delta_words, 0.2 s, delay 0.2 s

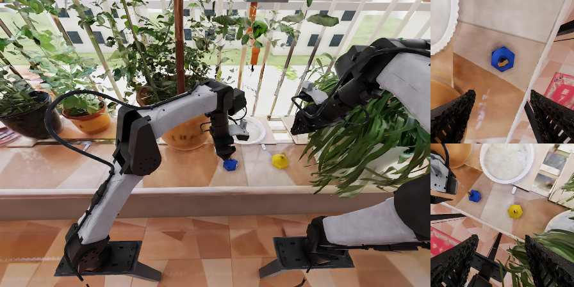R 278 319 376, -24 92 30, 91 11 41, 73. L 33 454 409, 11 99 2, 23 -1 -97, 85. Camera 568, 1 72 70, 100 -1 0

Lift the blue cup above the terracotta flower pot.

R right 49 up 60 near 6 tipaway 6 cw 22 tipright 4 open 1 L right 25 down 18 away 12 cw 2 tipright 1 close 1
